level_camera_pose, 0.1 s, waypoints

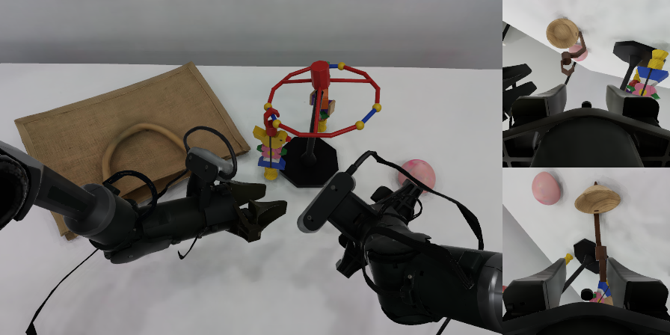R 156 539 265, 12 76 64, -60 57 -56, 44. L 14 562 303, 84 37 41, -54 40 74, 49. Camera 698, -2 84 54, 100 2 0
R539635316512576564440557444044 L503641326584537541446540574049

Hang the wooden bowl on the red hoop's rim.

R533643320515575564444560443045 L493638327574543551434532568050
